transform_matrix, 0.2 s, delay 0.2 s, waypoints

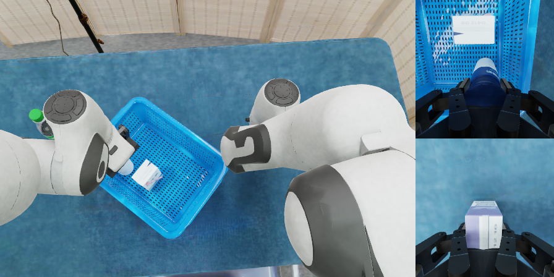R 538 -179 54, 0 0 -100, -100 5 0, 37. L 477 211 147, -1 2 -100, -77 63 2, 44. Camera 263 -25 974, 29 -1 -96, -3 -100 0
right matrix: -0.047 -0.999 -0.001 0.538 -0.999 0.047 0.004 -0.179 -0.004 0.001 -1.000 0.054; gripper: 0.037
left matrix: -0.633 -0.774 -0.013 0.477 -0.774 0.633 0.021 0.211 -0.008 0.024 -1.000 0.147; gripper: 0.044

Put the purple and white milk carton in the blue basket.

right matrix: -0.051 -0.999 -0.002 0.536 -0.999 0.051 0.002 -0.179 -0.002 0.002 -1.000 0.083; gripper: 0.000
left matrix: -0.625 -0.781 -0.001 0.477 -0.781 0.625 -0.001 0.210 0.001 0.000 -1.000 0.146; gripper: 0.011
